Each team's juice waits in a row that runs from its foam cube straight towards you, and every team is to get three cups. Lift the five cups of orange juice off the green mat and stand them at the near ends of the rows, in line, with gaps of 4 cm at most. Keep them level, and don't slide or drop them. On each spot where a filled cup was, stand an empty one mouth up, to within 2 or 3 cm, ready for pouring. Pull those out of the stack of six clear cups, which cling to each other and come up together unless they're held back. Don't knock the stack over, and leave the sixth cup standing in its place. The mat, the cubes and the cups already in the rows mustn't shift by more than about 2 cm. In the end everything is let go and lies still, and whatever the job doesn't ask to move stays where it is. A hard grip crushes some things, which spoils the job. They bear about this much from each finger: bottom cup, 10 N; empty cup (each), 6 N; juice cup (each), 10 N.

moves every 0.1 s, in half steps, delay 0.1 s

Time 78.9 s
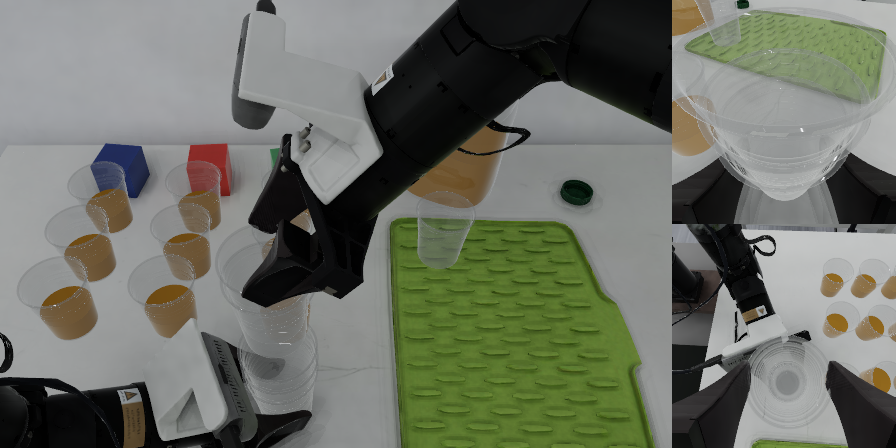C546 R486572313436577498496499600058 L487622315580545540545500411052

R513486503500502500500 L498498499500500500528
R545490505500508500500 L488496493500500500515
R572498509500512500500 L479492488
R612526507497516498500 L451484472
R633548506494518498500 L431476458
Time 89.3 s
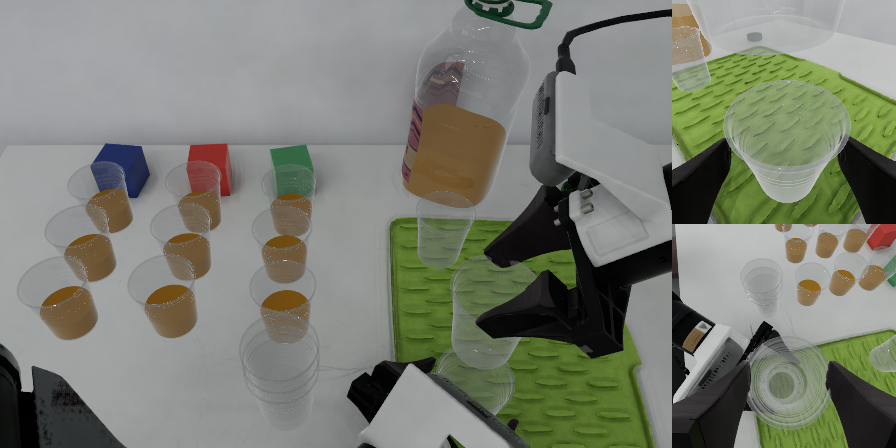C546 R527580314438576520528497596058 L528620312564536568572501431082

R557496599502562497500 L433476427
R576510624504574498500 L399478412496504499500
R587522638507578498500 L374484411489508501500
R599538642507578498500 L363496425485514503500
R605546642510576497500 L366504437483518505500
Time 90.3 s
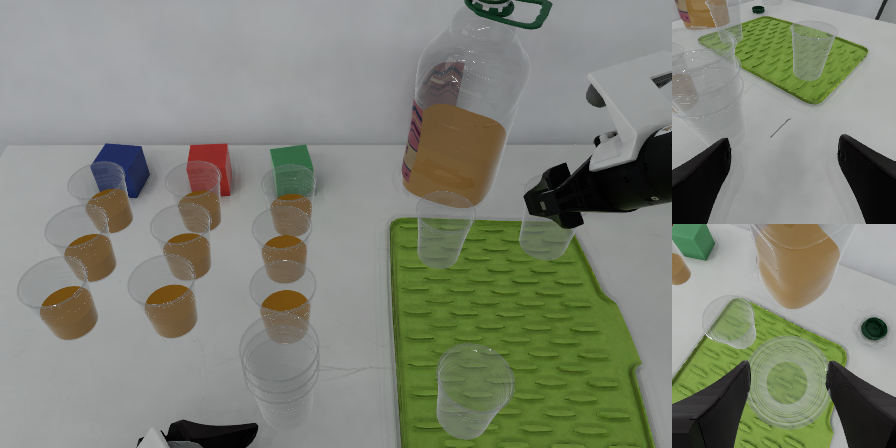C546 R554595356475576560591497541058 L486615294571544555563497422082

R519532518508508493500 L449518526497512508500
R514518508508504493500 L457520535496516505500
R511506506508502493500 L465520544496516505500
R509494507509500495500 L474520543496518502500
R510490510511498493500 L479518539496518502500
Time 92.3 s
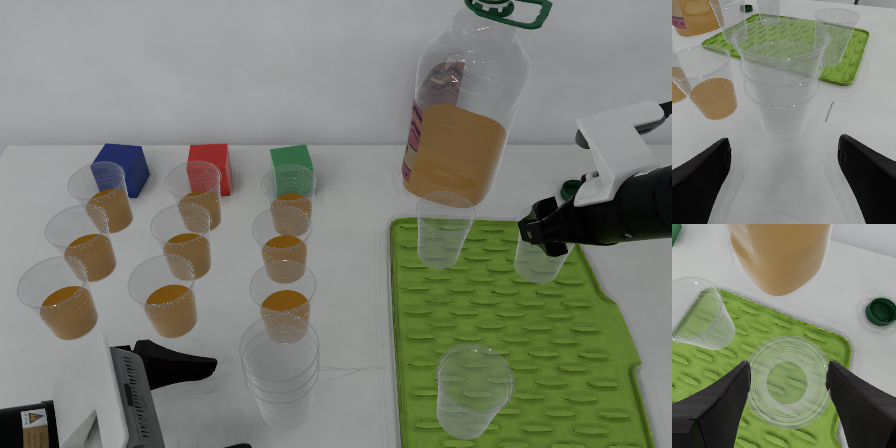C546 R556607358478576561593498536058 L474617308580544540544500410082

R498508496
R498506496
R497506498
R497504498
R497502498
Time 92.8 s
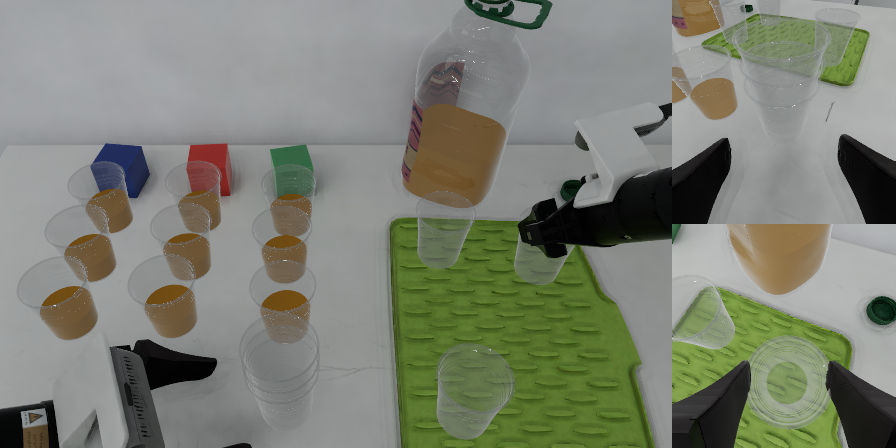C546 R556608358478576561593499535058 L474617308580544540545500410082

hold
hold
hold
hold
hold
hold
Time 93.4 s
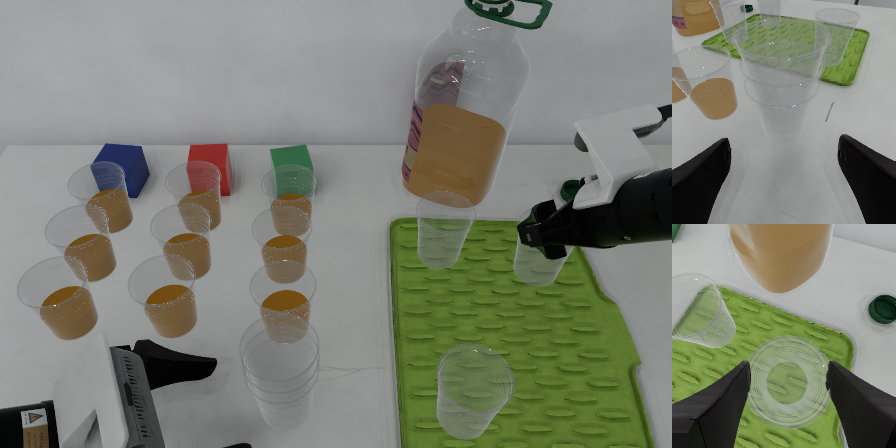C546 R556608358478577560593499536058 L474617308580544540545500410082

R500498500500500500529 L511504506500500500493
R500498500500500500529 L524510511500500500493
R500490500501500498515 L549516526
R502482501 L564518538
R494466501 L559516539
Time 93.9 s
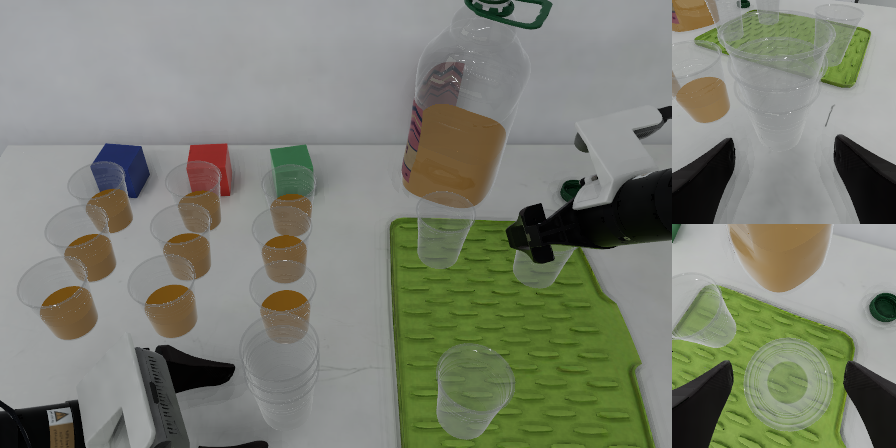C546 R556608358478577560594500535086 L479619310580545539544498410075

R488448503503494500500 L547510534
R459442491498480499500 L534502525
R435448476495468496500 L525498517
R396456454491450495500 L516492512506502499500
R370458438490440497500 L510490510506502499500
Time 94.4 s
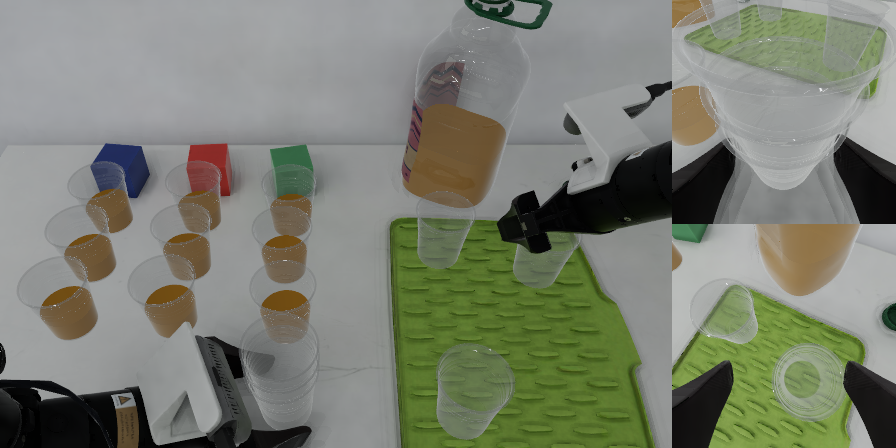C546 R549602355472580553589501545086 L486623314580546540546498411075

R355458426490432497500 L507488508507502498500
R351458418491428498500 L508488506507502498500
R352460410496428499500 L508488506507502498500
R354464407497428500500 L508486506507502498500
R355468403499428504500 L506486505507502498500
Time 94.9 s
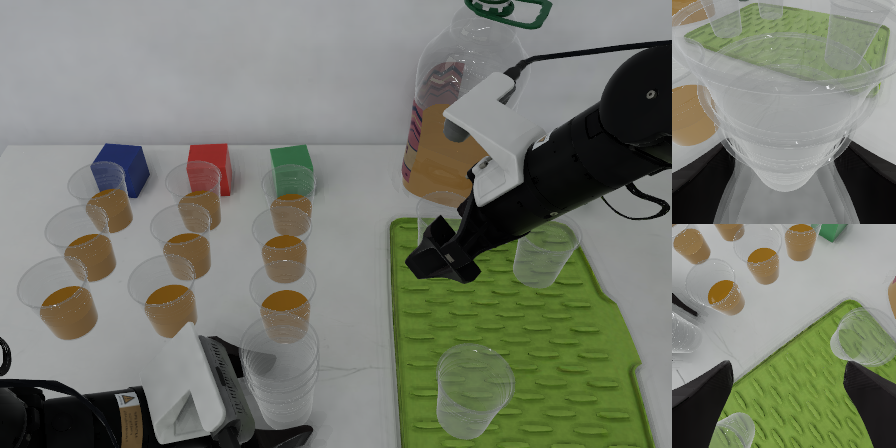C546 R520595339454584529558504581086 L486624315579546540546498411075

R356472399498428506500 L505488504
R369478401501432508500 L503488502
R379480404501436508500 L503490502
R401484422503448510500 L502492501
R420488437503456510500 L502494501
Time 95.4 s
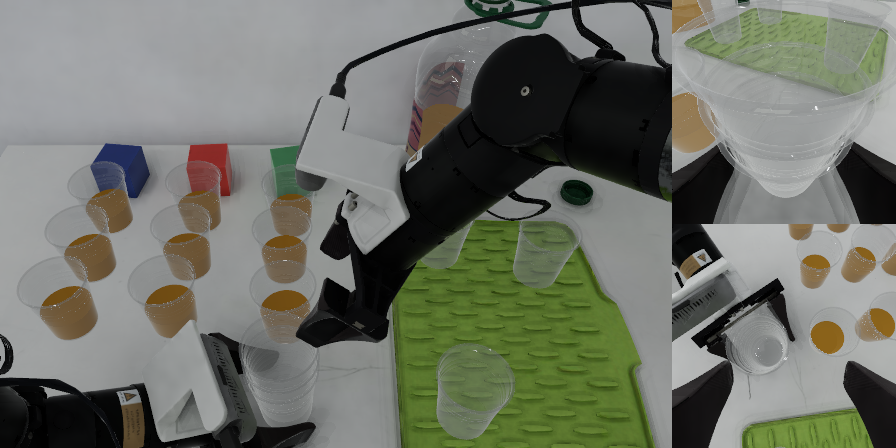C546 R493591320444583506514503599086 L487623315580545540545500411075

R447498458501470508500
R465506470501480508500
R479508481499488507500
R486508489499494504500
R489506491
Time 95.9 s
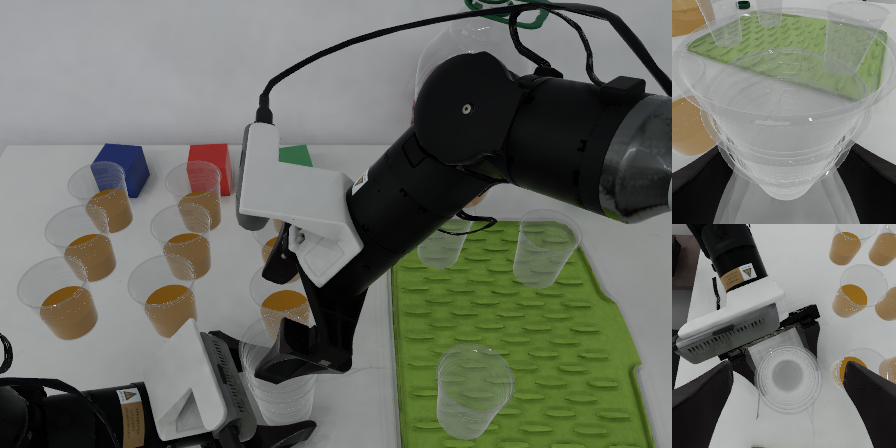C546 R486592314442581498496499600086 L487622315580544540545500411075

R491502493
R492500491
R492498491
R492498491
R492498491
R493498492
R495498493
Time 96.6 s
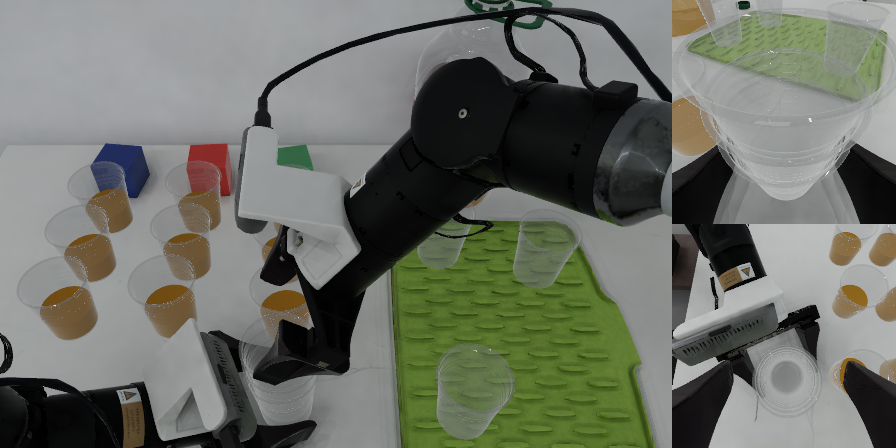C546 R485592314441581498496499600086 L487622315580544540545500411075

R500516500500500500500
R502534507502500497500
R504542508
R501540506
R500528503
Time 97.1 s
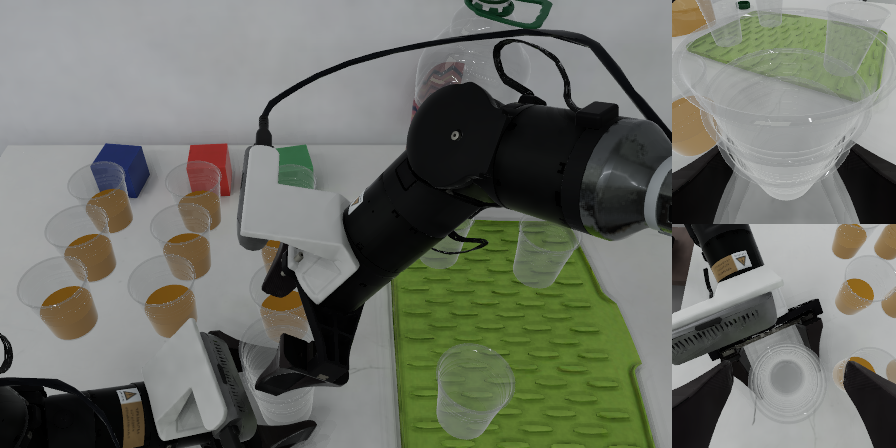C546 R485597314442581498496499600086 L487622315580544540545500411075

R499518502
R499508502
hold
hold
hold
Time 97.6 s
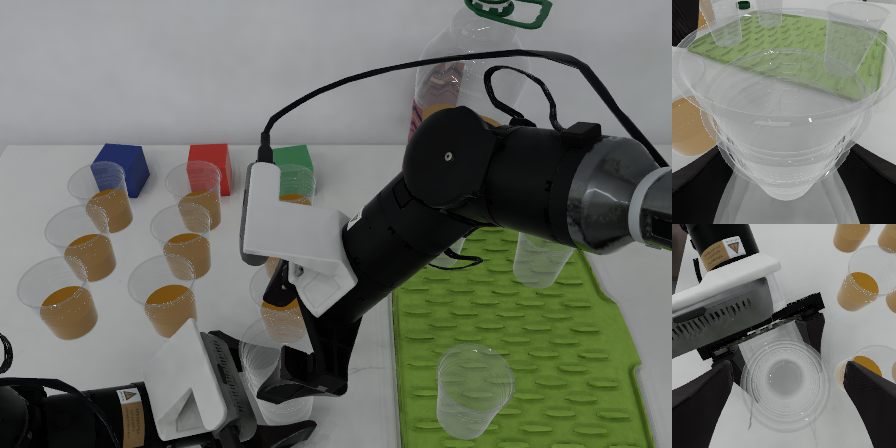C546 R485601315442581499496499600086 L487622315580544540545500411075

hold
R501498498500500500470 L500500500500500500475
R501498498500500500470 L500500500500500500475
R501498498500500500484 L500500500499500502488
hold
hold
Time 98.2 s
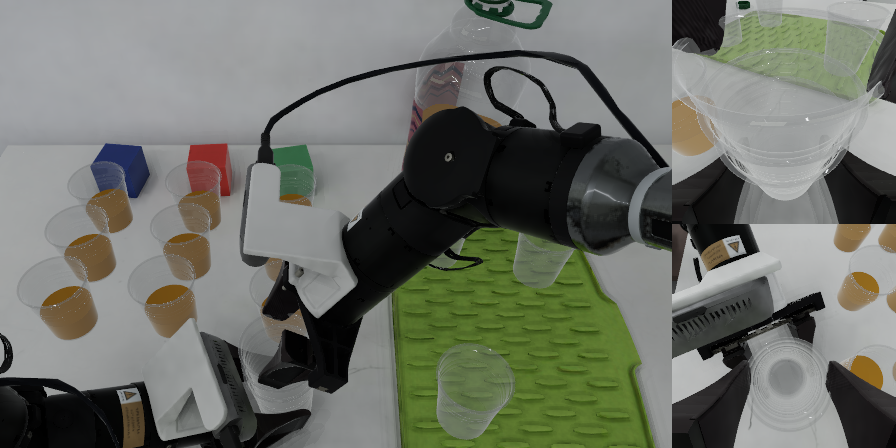C546 R485601315442581499496499600058 L487622315580544540545500411052

hold
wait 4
R500490500
R500484500
R500458500
R501432498
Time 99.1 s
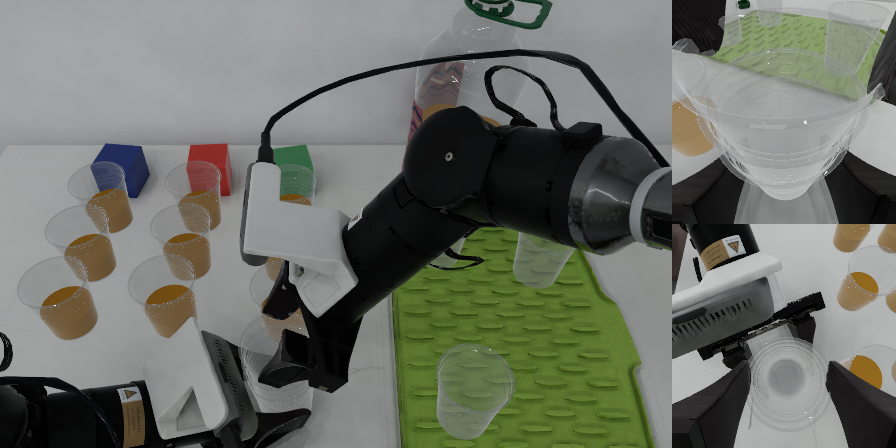C546 R485600315442582499496499600058 L487622315580545540545501411052

R500412500 L500504497
R497400498 L495510496
R500420497 L497510498
R503442500 L498508496
R503462500 L498506496
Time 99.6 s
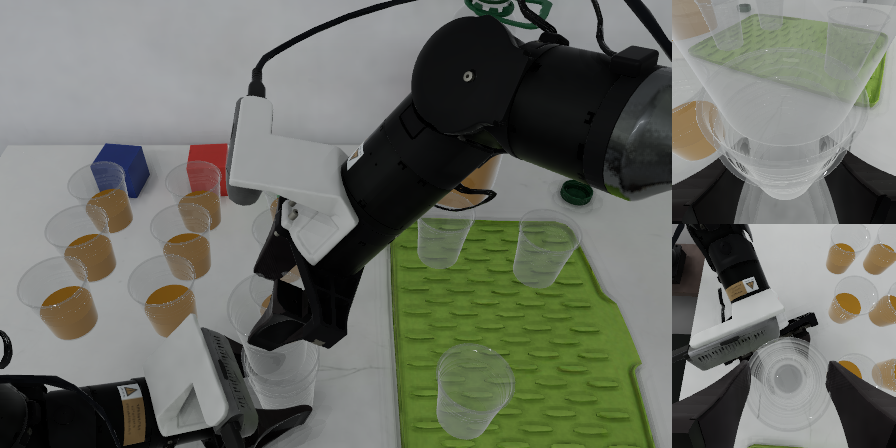C546 R485586314442581498496499600058 L487621316580544541545501411052

R502472501 L498506496
R500482503 L497506498
R499486504 L498504499
R499488504
R499490504
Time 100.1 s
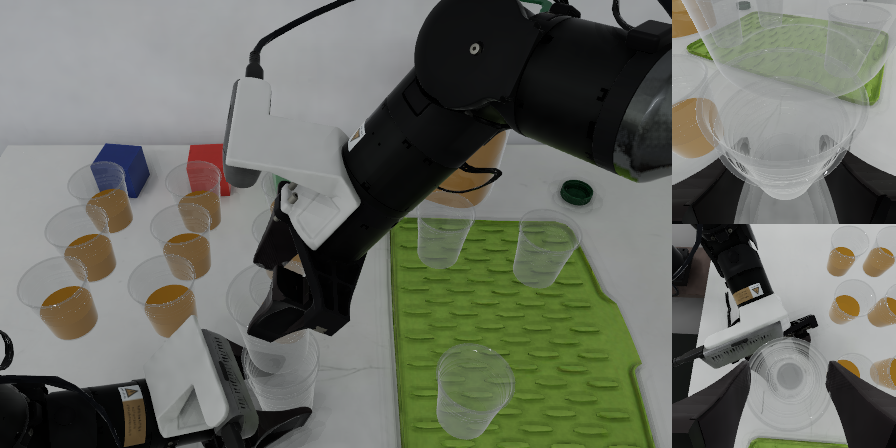C546 R485583314442582497496500600058 L487622316580544540545500411052

R499490504
R499490504
R499490504
R499494502
hold
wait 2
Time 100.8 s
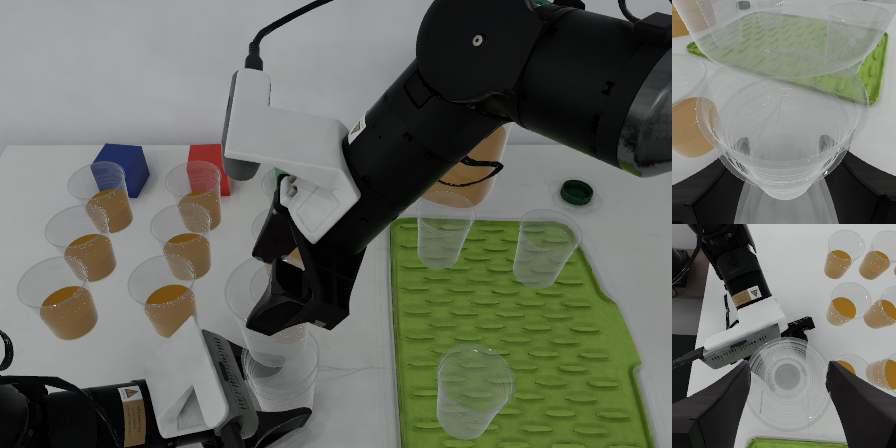C546 R485581314442581498496499600058 L487622316580545540545500411052

hold
R502488501
R503476502502502501500
R526474513502514501500
R547480524502526501500
R586492543500546500500
R616504559501562498500
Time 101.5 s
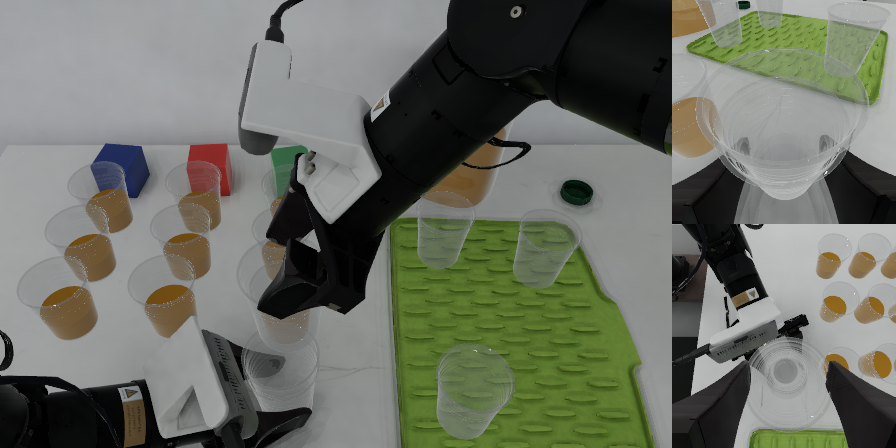C546 R490576315442581503503498600058 L487622316580545540545500411052

R642520566503572500500
R655528569504578498500
R662542562506578499500
R665550556506576499500
R663564545504574498500
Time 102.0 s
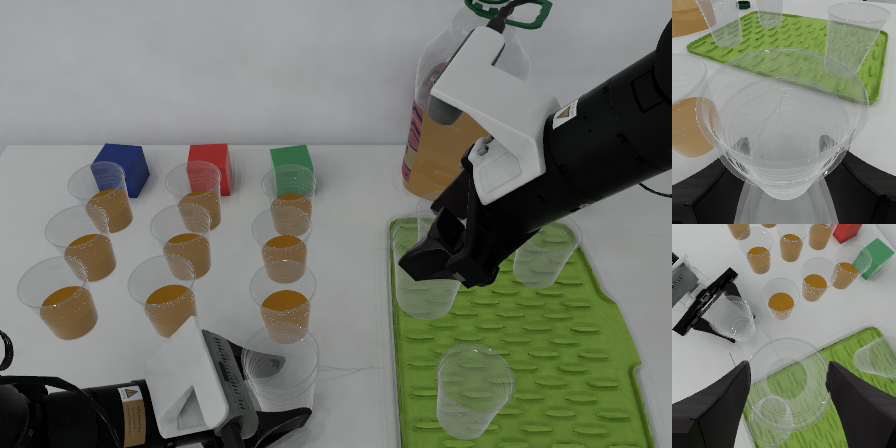C546 R519579325451581531551497586058 L487622316580545540545500411052

R664572538505572497500
R651578528505566497500
R639580521505562494500
R610580516505548494500
R587578513504538495500
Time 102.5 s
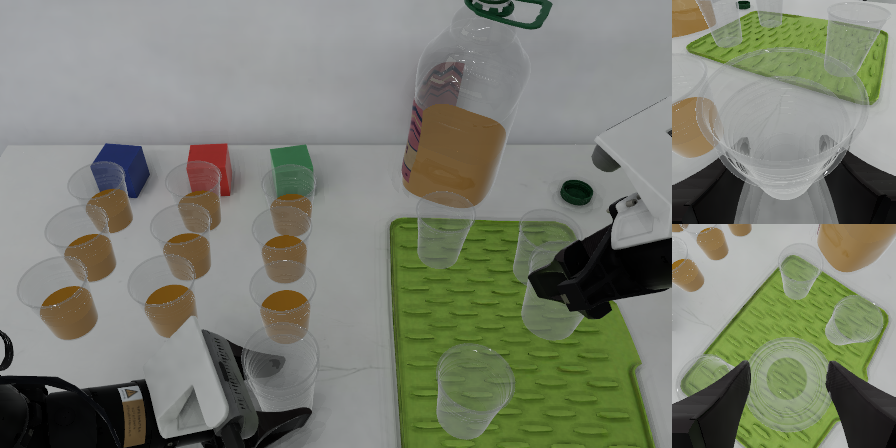C546 R549592328471581551585497553058 L487622316580545540545500411052

R553578511502522497500
R527578508500510497500
R511568509498504496500
R509560507497504498500
R509546507
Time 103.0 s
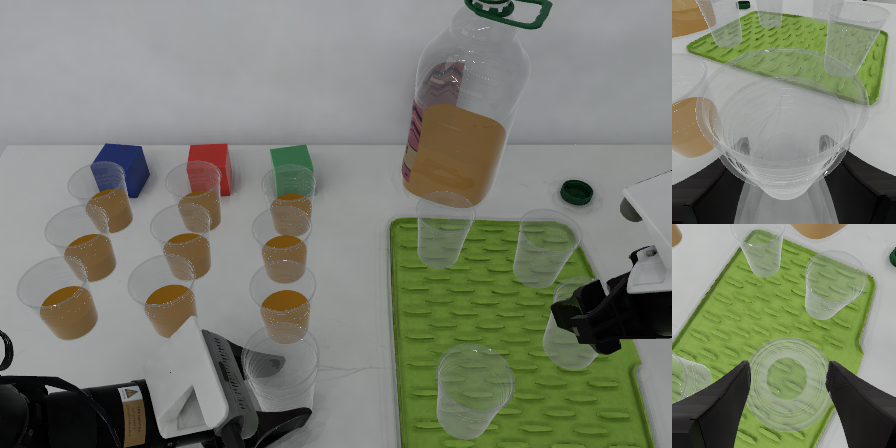C546 R555603328476580555591499542058 L487622316580545540545500411052

R508538506495502496500
R509534505495502496500
R510532503495500493500
R512530502496500492500
R513530503496500492500
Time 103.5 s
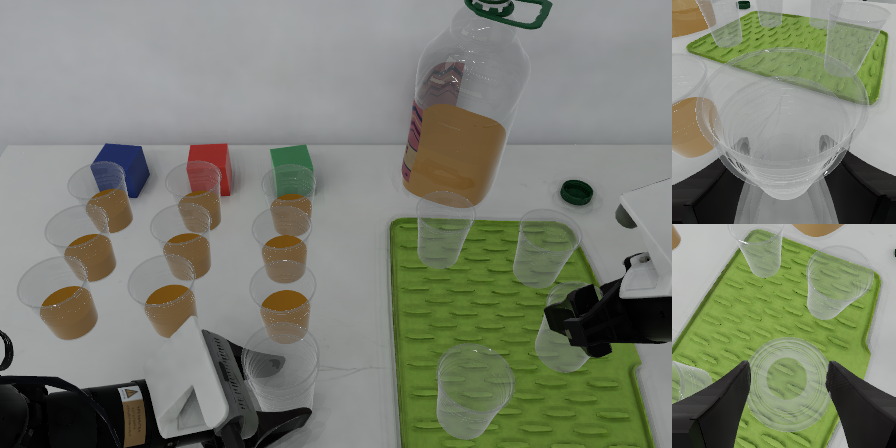C546 R555605329475579555591501540058 L487622316580545540545500411052

R513530503496500492500
R512530502496498492500
R510522500497500495500
R507512501
R504506501
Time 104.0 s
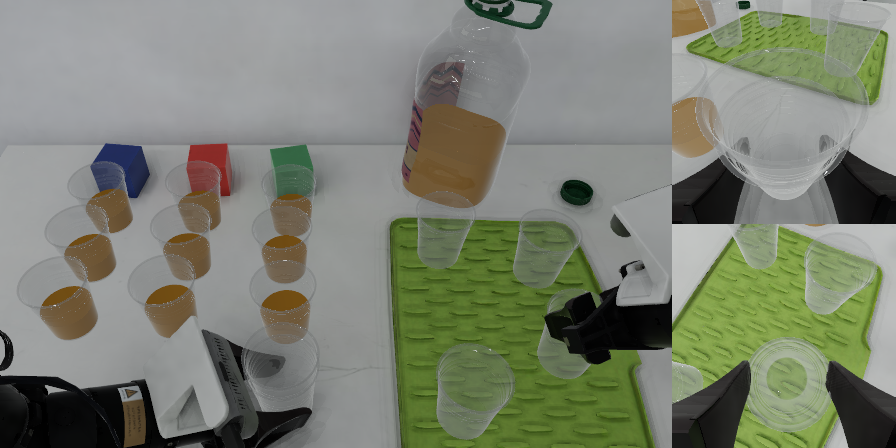C546 R556608329476581554591500541058 L487622316580545540545500411052

R504502501
hold
hold
hold
hold
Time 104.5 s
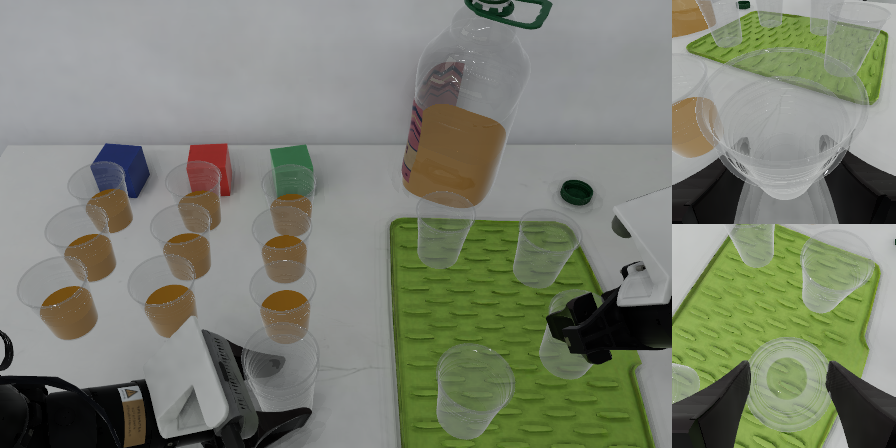C546 R556608329477581554592499540058 L487622316580545540545500411052

hold
R498500499498498499529
R498498499500498500529
R499490502500500500516
R499482502
R492466501499498502500
